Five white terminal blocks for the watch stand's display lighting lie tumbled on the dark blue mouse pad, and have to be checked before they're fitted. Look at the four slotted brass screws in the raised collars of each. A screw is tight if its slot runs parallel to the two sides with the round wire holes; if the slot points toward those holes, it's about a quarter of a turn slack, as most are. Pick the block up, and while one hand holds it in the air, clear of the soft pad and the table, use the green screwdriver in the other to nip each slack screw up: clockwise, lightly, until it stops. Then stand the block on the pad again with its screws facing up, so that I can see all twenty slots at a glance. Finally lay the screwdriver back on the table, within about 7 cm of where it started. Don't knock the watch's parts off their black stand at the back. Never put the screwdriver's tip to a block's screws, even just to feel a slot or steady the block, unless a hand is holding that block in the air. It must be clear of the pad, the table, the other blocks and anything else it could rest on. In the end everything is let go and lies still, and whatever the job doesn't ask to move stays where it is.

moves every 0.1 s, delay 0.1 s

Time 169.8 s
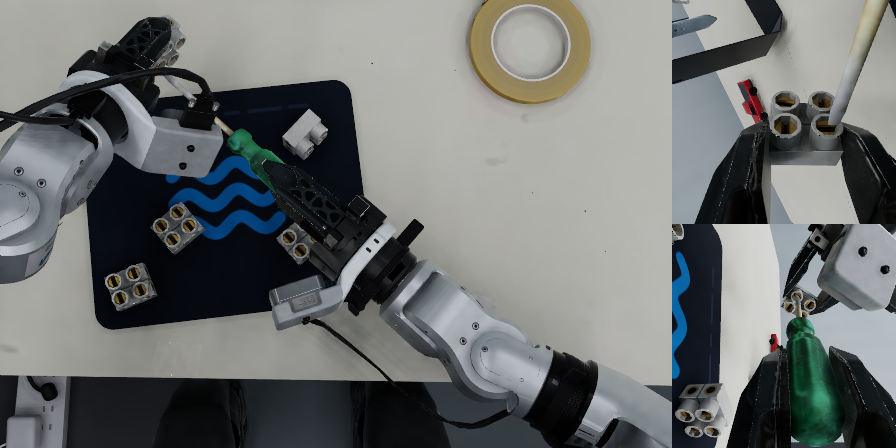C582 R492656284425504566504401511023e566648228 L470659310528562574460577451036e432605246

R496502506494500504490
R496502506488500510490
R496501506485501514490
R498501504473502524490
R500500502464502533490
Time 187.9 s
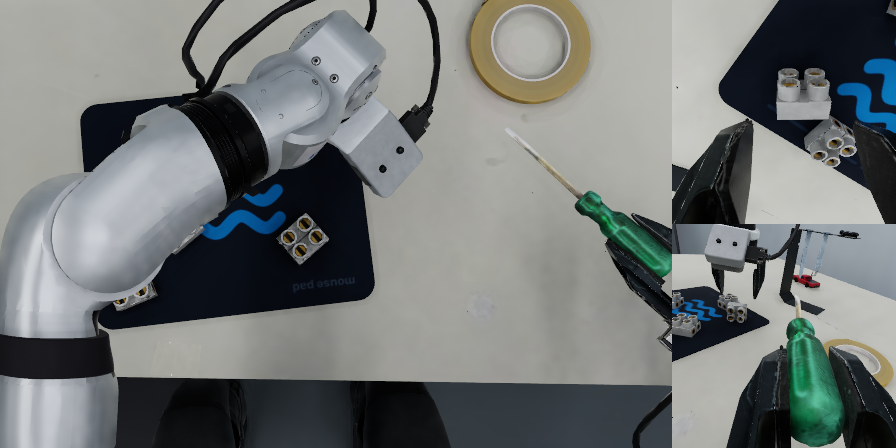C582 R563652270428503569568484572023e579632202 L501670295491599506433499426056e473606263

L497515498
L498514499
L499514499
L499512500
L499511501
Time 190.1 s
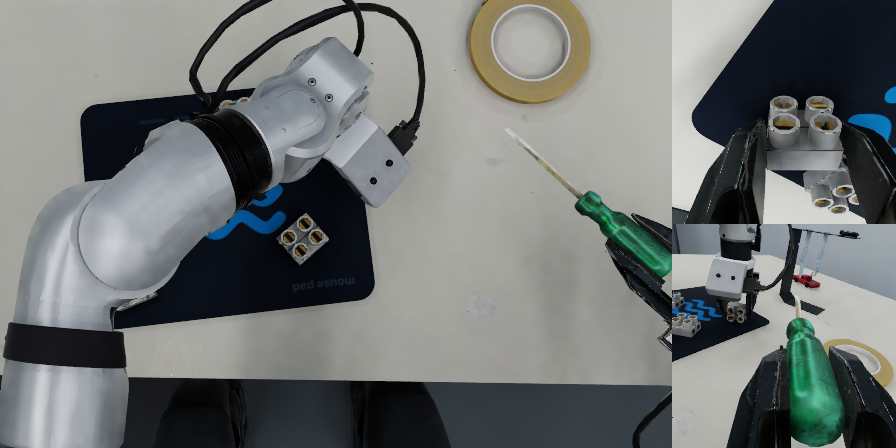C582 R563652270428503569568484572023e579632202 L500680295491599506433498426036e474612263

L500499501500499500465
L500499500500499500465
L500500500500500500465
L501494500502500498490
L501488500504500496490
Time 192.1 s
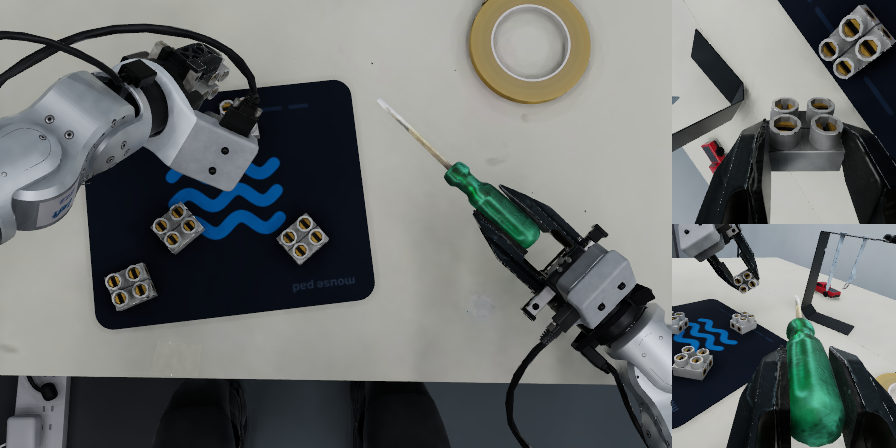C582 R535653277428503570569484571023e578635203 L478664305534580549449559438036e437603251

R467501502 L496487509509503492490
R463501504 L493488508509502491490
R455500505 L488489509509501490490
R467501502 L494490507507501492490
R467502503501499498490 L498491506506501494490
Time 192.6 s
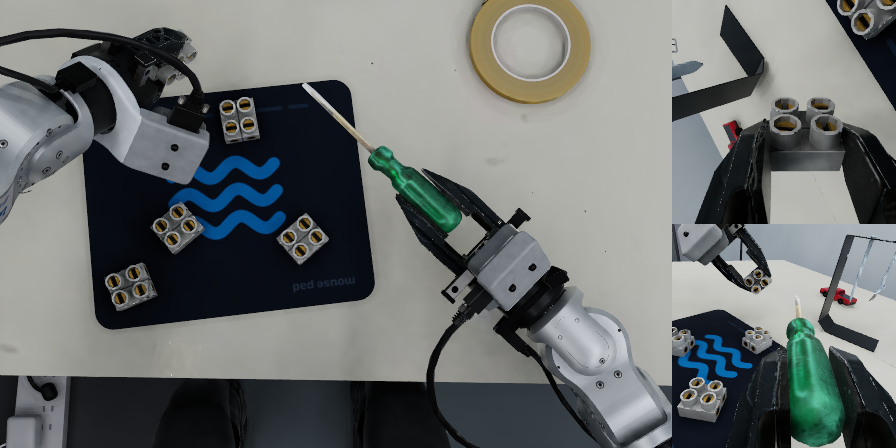C582 R520653280428503570568484571023e575641208 L473661308543570557456572446036e432605247

R466501505502499498490 L499492505505501495490
R463499505503498499490 L497493504504501496490
R472500502 L498493504503500496490
R476500502502498498490 L500494503503500497490
R479498503503499498490 L502495502502500498490
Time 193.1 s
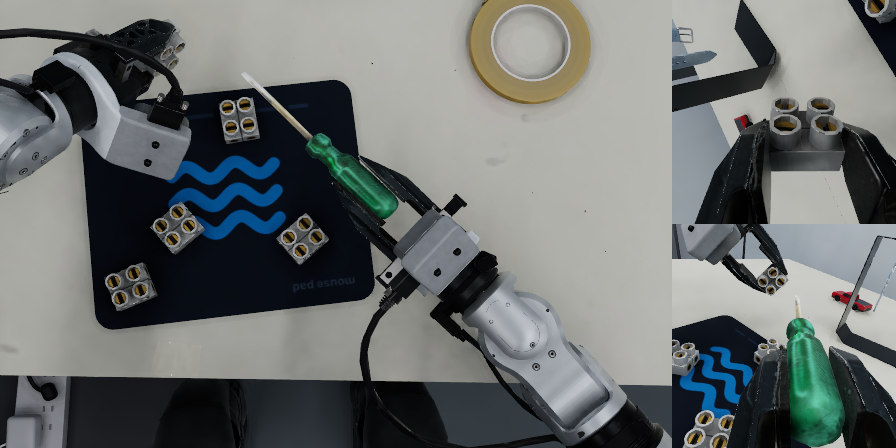C582 R509655283428505570568482571023e571647214 L471660310547565560458576450036e431606246

R481497503504499498490 L502496501
R484497502503498499490 L502496501
R486497501503498499490 L502496501
R487497501503499500490 L502497501
R488496501503499499490 L501498500
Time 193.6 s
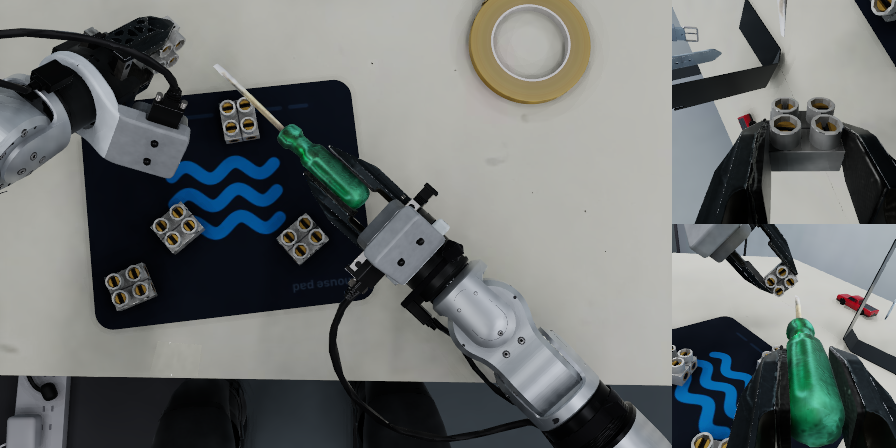C582 R503656285428505569567478571023e568649218 L471659310548564561459577451036e431606245

R488496503504499499490
R489495503504499498490
R491495501520497483490
R493495499536496466490
R493495497547494456490
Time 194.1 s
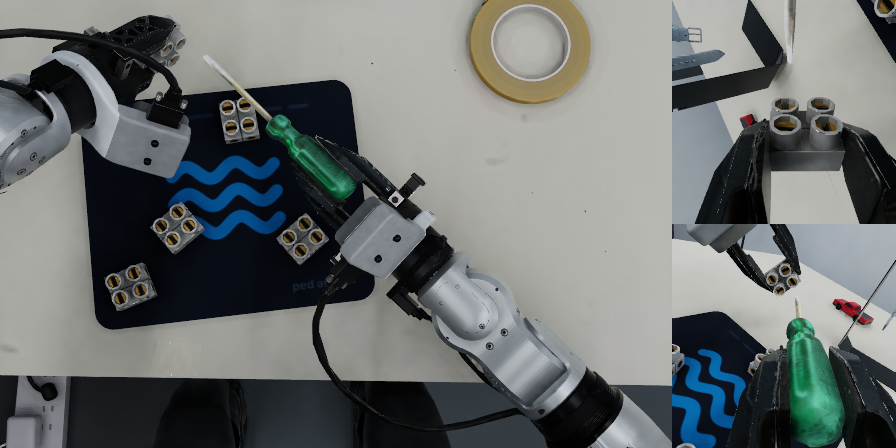C582 R501656287428506569562460568023e567649221 L472659310548563561459577452036e431606245

R493495496549494454490
R493494496550493454490
R493493496550493454490
R494492496534495471490
R494492496518497488490
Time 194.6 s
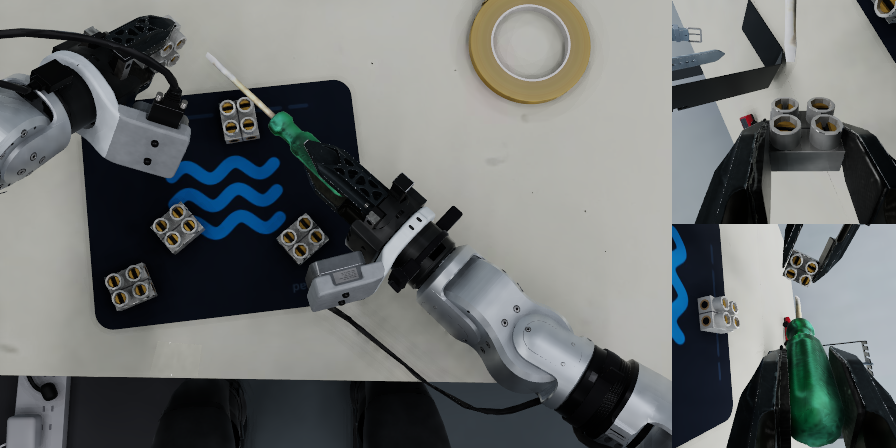C582 R501656287427509568501401514023e571644227 L472659310548563561459577452036e431606245

R494493497506498499490
R494493498504499501490
R495493498503499501490
R495493498503499501490
R496494498
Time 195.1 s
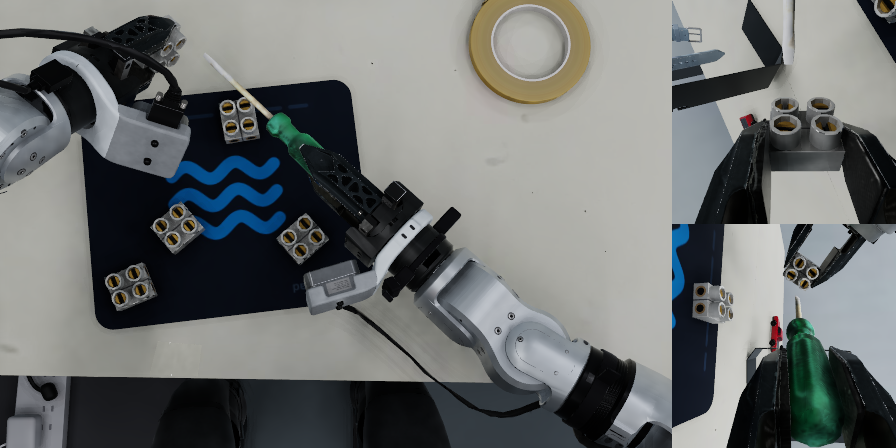C582 R500656286427508568499401510023e571643228 L472659310548563561459577452036e431606245

R497496499
R498497499
R499498499
hold
hold
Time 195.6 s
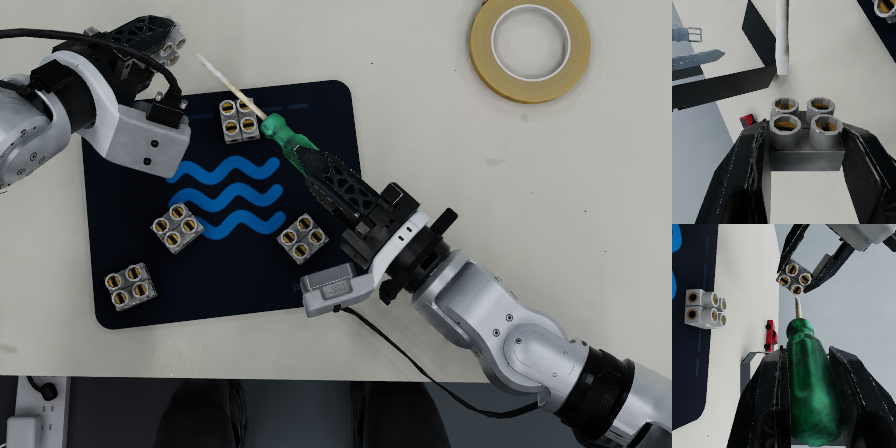C582 R499654286426506567499400509023e571644228 L472659310548563561459577452036e431606245

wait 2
R496498499497500503490
R492495498494500505490
R489494498491500507490
R489493499491500507490
R493495500494500505490
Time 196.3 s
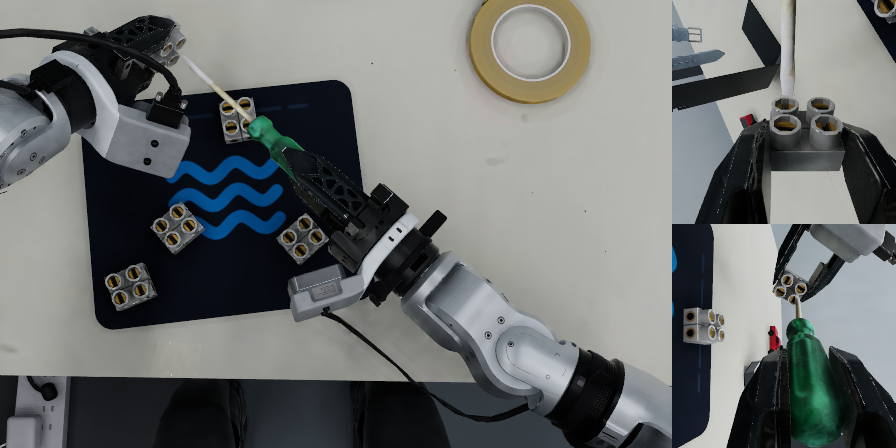C582 R496652285426507567506401516023e570645228 L472659310548563561459577452036e431606245

R498498500497501502490
hold
hold
hold
hold
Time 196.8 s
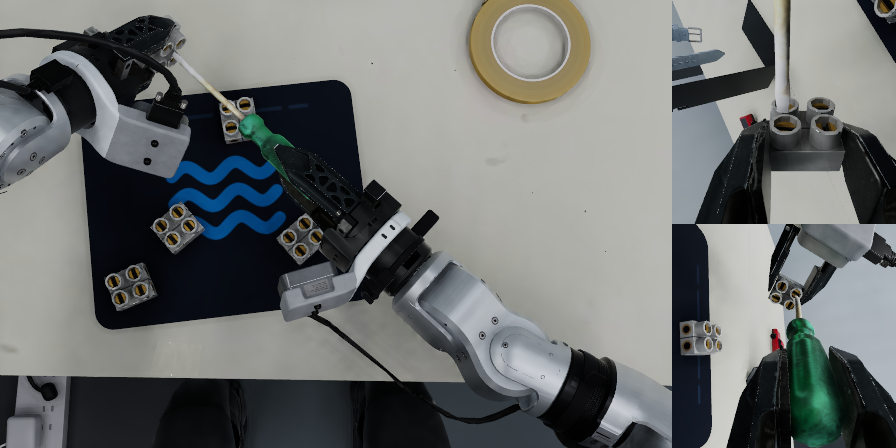C582 R495652285426507567508402518023e569646229 L472659310548563561459577452036e431606245

R498501500
R497502501
R496502503
R496502505
R496502506497500502490
R496502506494500505490
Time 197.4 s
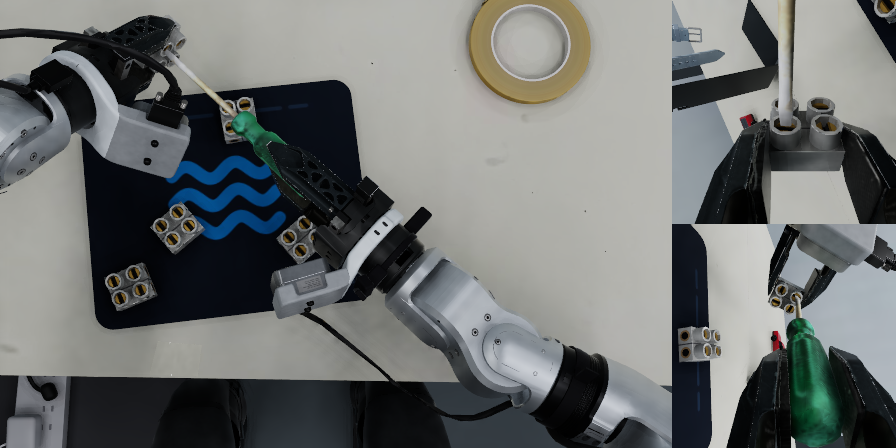C582 R493652286426506567509402519023e567647229 L472659310548563561459577452036e431606245

R496502505488501511490
R496501506485501514490
R498501504476502524490
R499501502468503532490 L502500499
R501501501462504537490 L503500499
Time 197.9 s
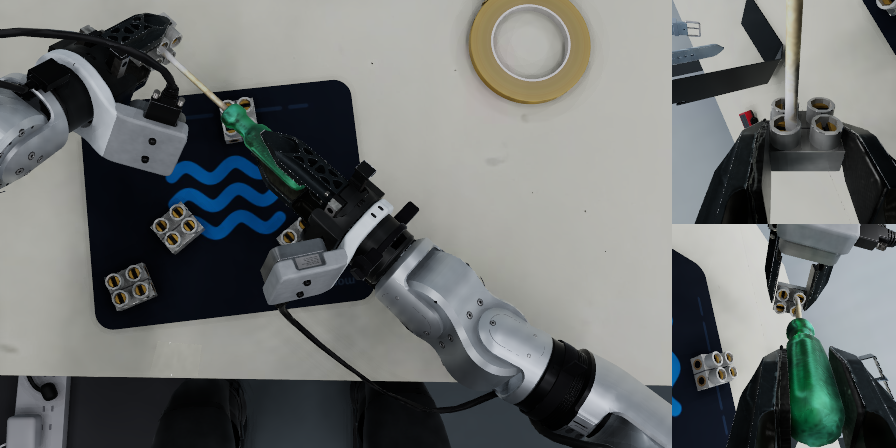C582 R492652287426505567535418545023e563650228 L471659311547563562460577451036e431606245

R501501502460503538490 L503500499
R502501502460503538490 L503500499
R501502501460503538490 L503500499
R501502501460503538490 L502500499
R501503500460503538490
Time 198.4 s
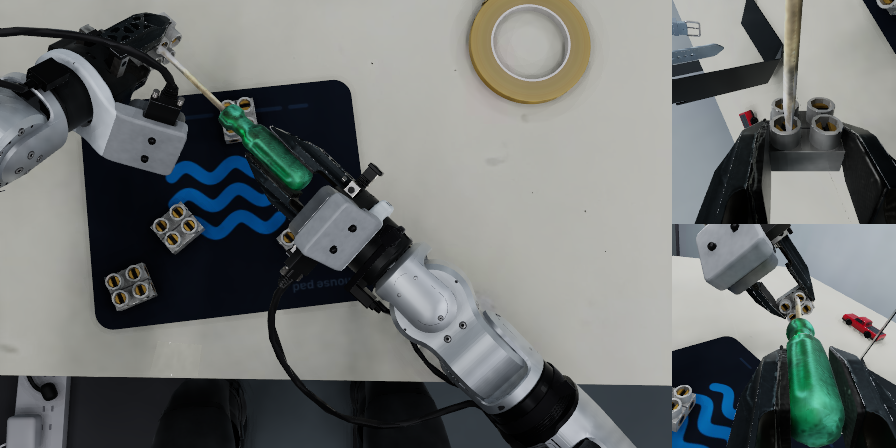C582 R492652288428503569568487572023e557655221 L471659311547563562460577451036e431606245

R500503500460502538490
R499502499460502539490
R502501496479500520490
R504500493499498500490
R505498490512497487490
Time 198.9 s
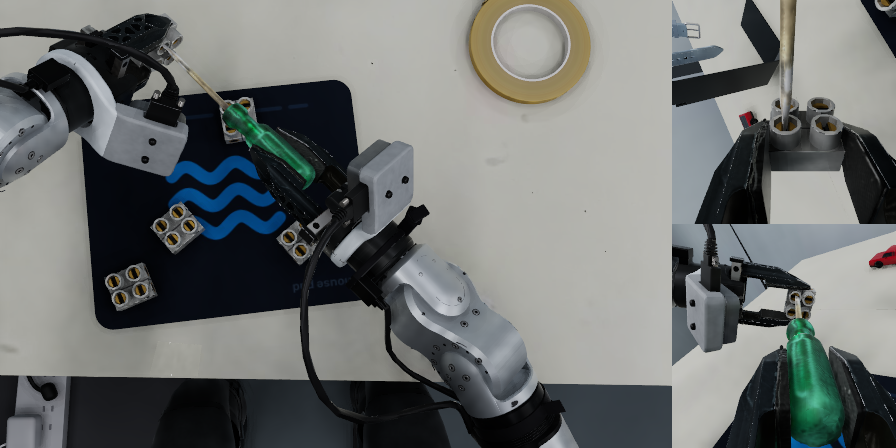C582 R494652288429505570565542563023e552658217 L472659310548563560459577452036e431606245

R504498489516498485490 L497499502
R502503491516498486490 L496499503
R500508493514498488490 L496499503
R499510495511497490490 L496499503
R498508495507497493490 L498499502
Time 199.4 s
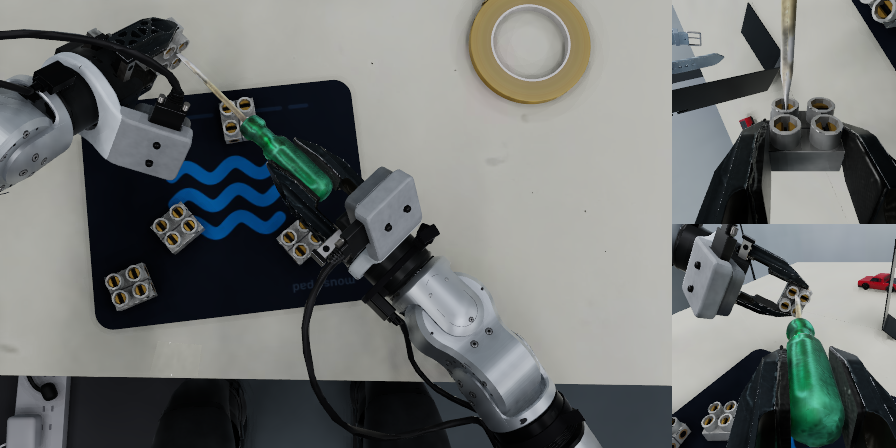C582 R496654285429504570570514570023e557656216 L472659310548564560459577451036e431606245

R497507496506498494490
R497508496506498494490
R497510497507498492490
R497511497508498492490
R497508497506498494490
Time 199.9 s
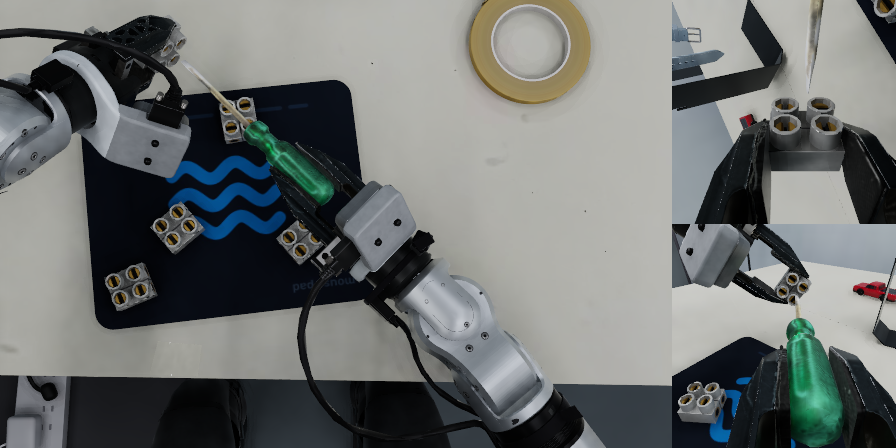C582 R497657285429504570570501571023e558655216 L472659310548563561459577452036e431606245

R497504497518497483490
R496501496530495470490
R496500496539495461490
R495500496541495460490
R496500496541495460490
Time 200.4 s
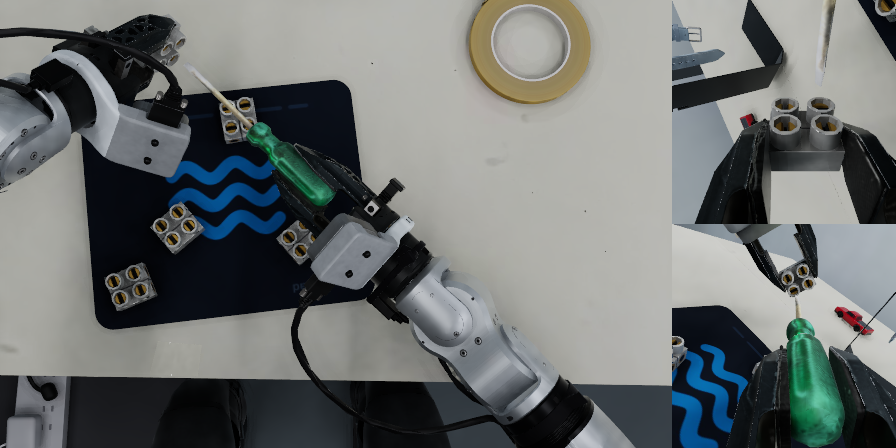C582 R497658285428505569554443561023e563652220 L472659310548563561459577452036e431606245

R496501497541495459490
R497501497541495459490
R497500497542495459490
R498500498527497474490
R499500498513499488490
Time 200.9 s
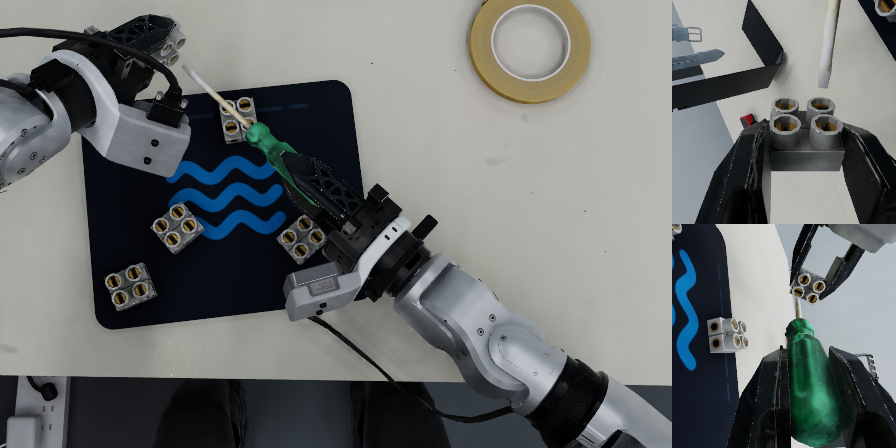C582 R496658285426508567503401515023e567649225 L472659310548563561459577452036e431606245

R499500499503500497490
hold
hold
hold
hold
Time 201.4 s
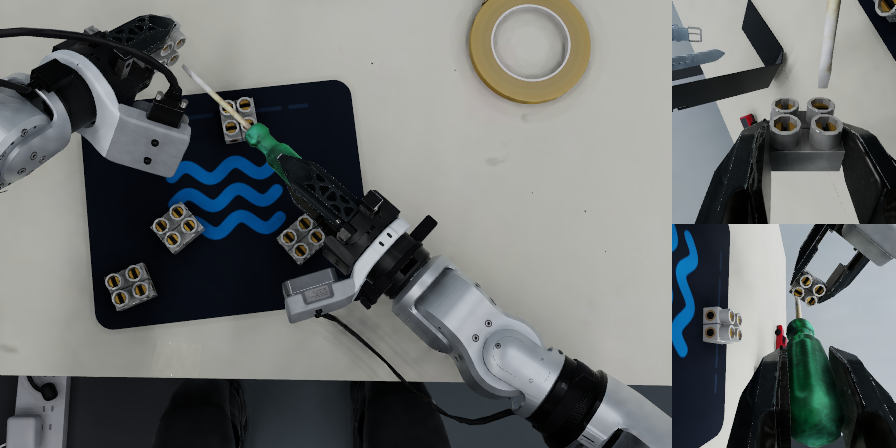C582 R496658285426508567501401513023e567648225 L472659310548563561459577452036e431606245

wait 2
R499499502501499500490
R497500503
R496501504
R496502505
R496502506496500503490
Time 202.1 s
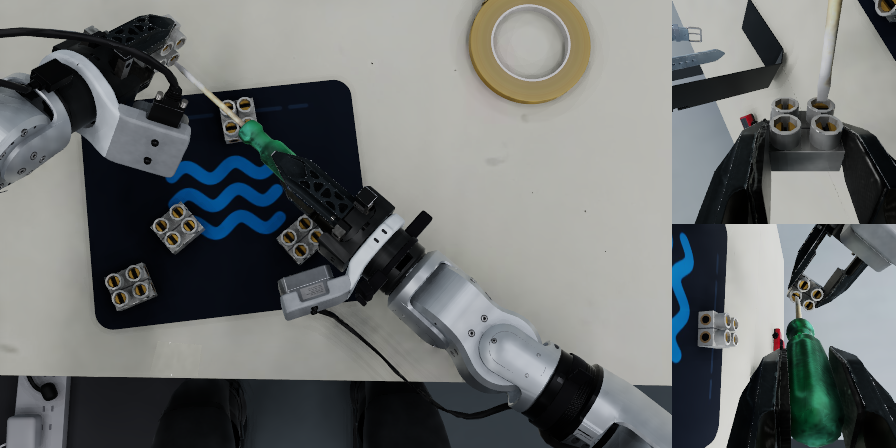C582 R494657285426507566501401511023e566649226 L472659310548563561459577452036e431606245

R496503506493501506490
R496503505487501511490
R497502506485502514490
R499502505474503525490 L502501498
R501502503465503534490 L503501498
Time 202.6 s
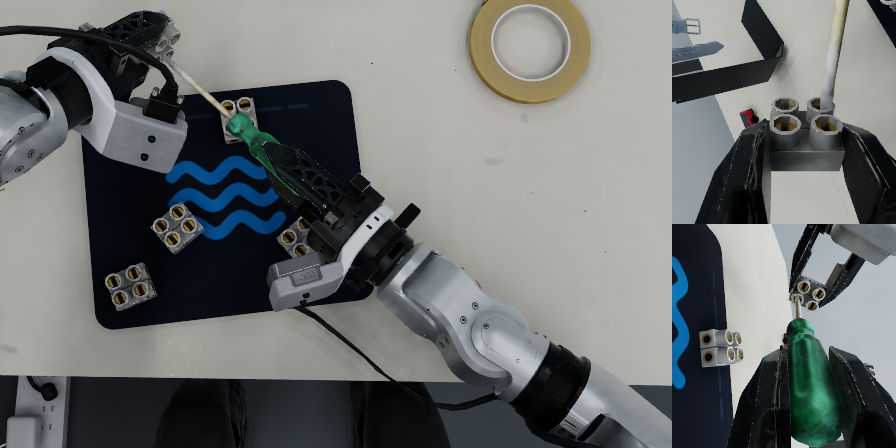C582 R492658287425506566518406528023e563651226 L470659311546563563460577451036e431606245

R503502502458504540490 L504501497
R502500502457504541490
R502501502457504542490
R502501501457504542490
R502502501457504542490
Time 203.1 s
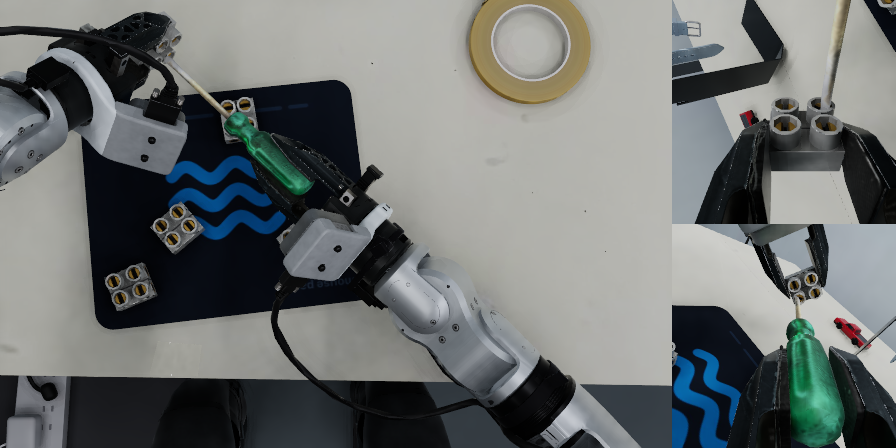C582 R492658288427503568563465569023e558655222 L471659311547563562459577451036e431606245

R501502501456503541490
R501502500456503541490
R501502499456503542490
R503502496477501522490
R505501493498499502490
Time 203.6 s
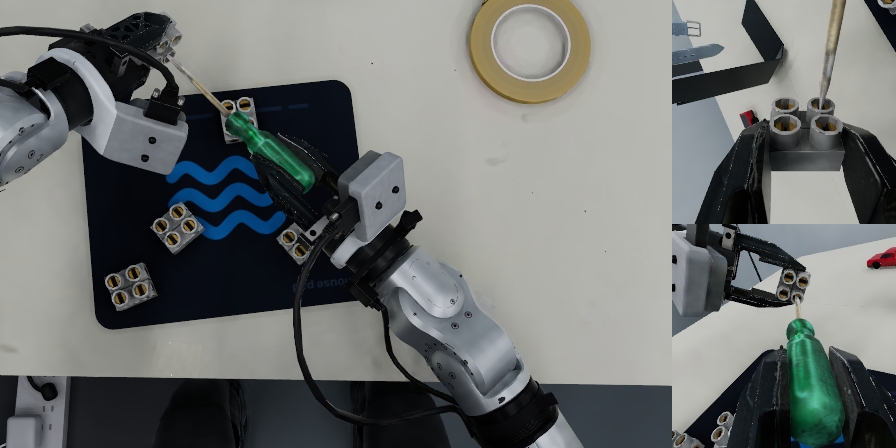C582 R493658288429504571565544562023e553657217 L471659311547563562459577452036e431606245

R506499491512498489490
R506499490515498485490 L497500501
R509495490516497485490 L495500502
R513493491515498486490 L495500503
R511493493511498491490 L495500502
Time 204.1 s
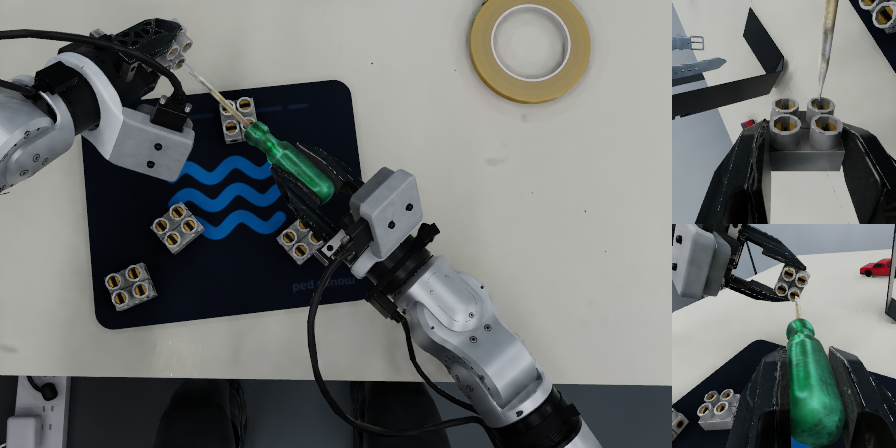C582 R498658285428505570569516570023e559655215 L473659310549563560459577452036e431606245

R514488497512498491490 L497500502
R521484500514498488490 L498500501
R517488500510499491490 L498500501
R507493499505500497490
R501498499
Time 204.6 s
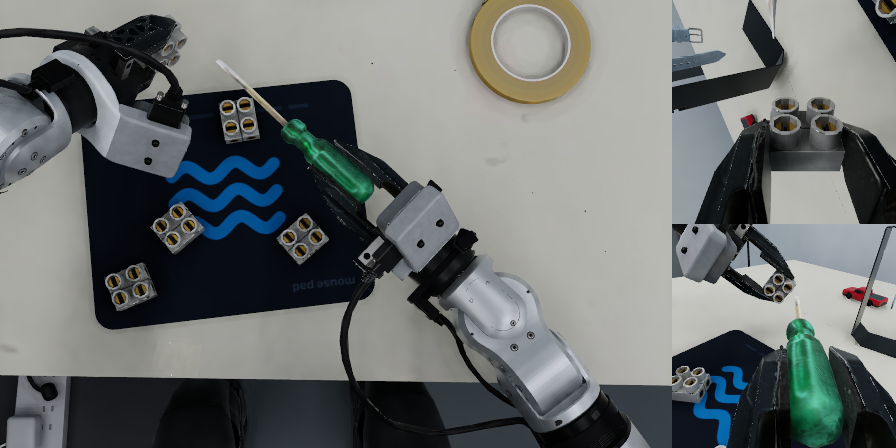C582 R504653285428504569569495573023e565651215 L472659310548563561459578452036e431606245

hold
hold
hold
hold
hold
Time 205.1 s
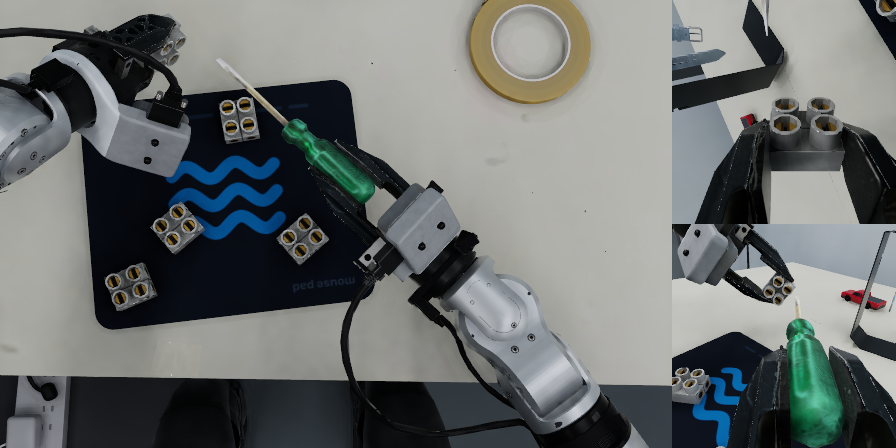C582 R505653285428504569569495572023e565651214 L472659310548563561459578452036e431606245

hold
R505500497499500501490 L500501499498500498490
R510500493498500501490 L500502497496499497490
R521499489496500502490 L500503495493498495490
R528496486497500502490 L501504493491498493490
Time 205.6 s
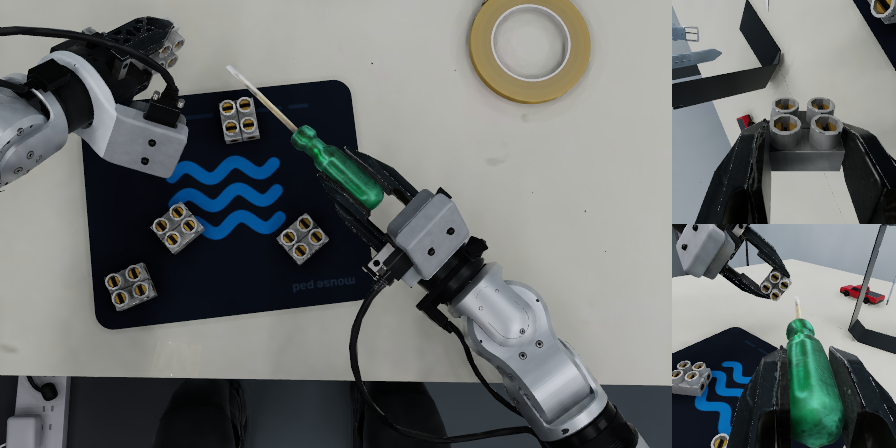C582 R508654283428506569569497572023e567649211 L471660309549564559461576448036e431606245

R535495486498500503490 L501505493489497491490
R537493487 L502504493488497490490
R536493489500500502490 L502503493488497490490
R537494492 L503504491486497488490
R538495493 L504505489484496486490
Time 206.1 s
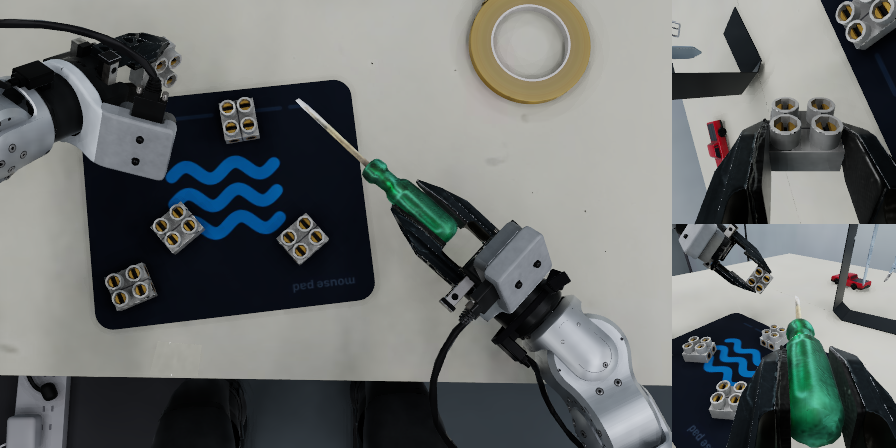C582 R522654277428507569569501573023e573642203 L470662306554568551472571435036e431608245

R532496495 L504506488482496485490
R525497497 L505505488482496485490
R514497499 L505505489482495485490
R509499501 L504504489482495484490
R505500501 L504504489482495484490
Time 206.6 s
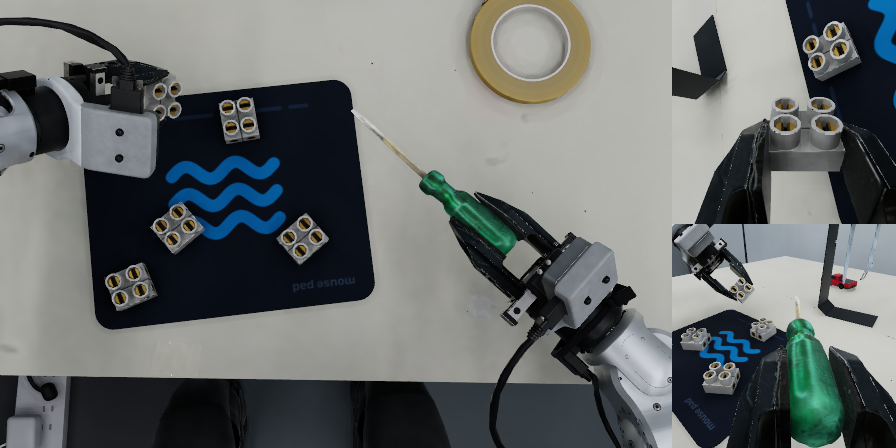C582 R532652275427505569569500573023e575638199 L471667299565568535493551414036e431612245

R504501501 L504504490482495484490
R503500501 L504503490483495484490
R503500501 L503504490482495485490
R502500500 L502504491483495485490
R502501500 L503506492483495485490
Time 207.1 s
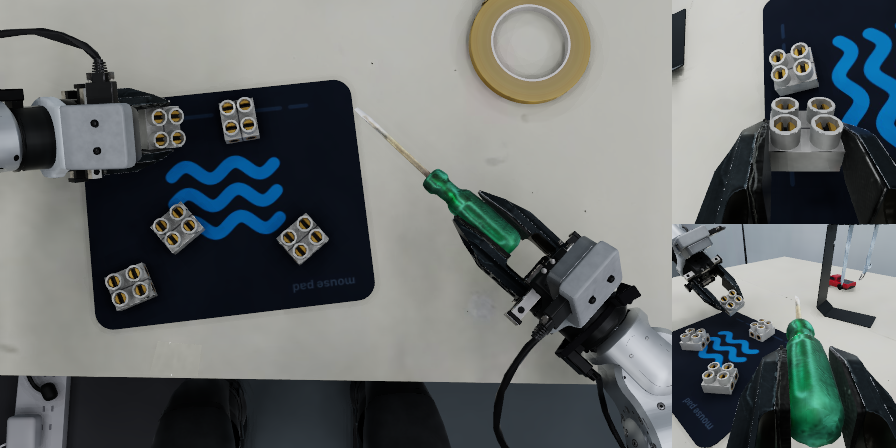C582 R533652275428505569569500572023e575637199 L471671294576561522508525403036e432618246

L502509494485496486490
L502510496488496489490
L500507499492497492490
L500506500494497494490
L500506500496498495490
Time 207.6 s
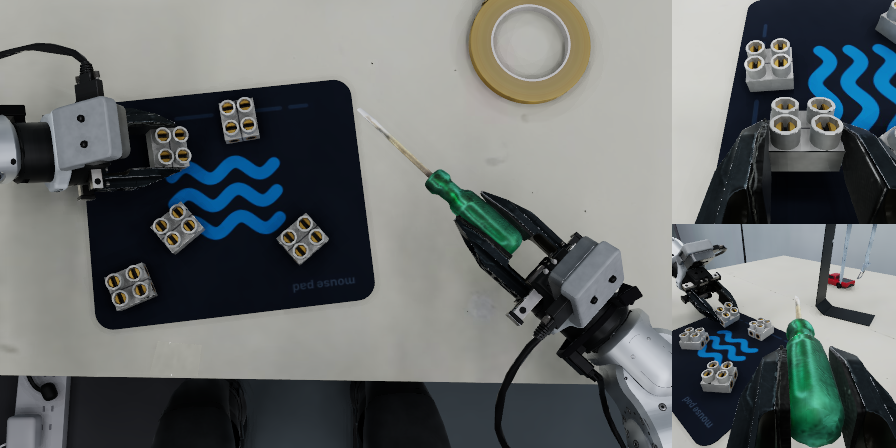C582 R533652275428506569569501572023e575637199 L472676291584553516515506401036e434625246

L500506501496498496490
L500506501497499497490
L500507501497499497490
L499508500497499497490
L499504501
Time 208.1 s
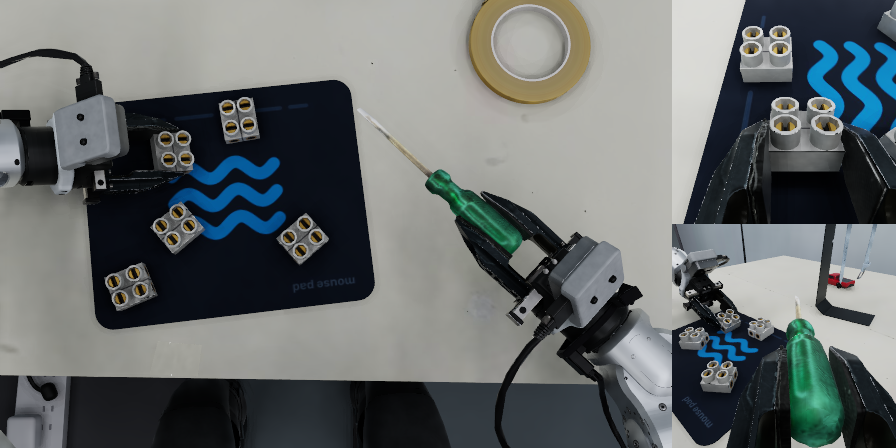C582 R533652275428506569569501572023e575637199 L472679291586548514516500401036e436630247

L499503500
L500503499
L500503499
L500503499
L500503499
L500503499
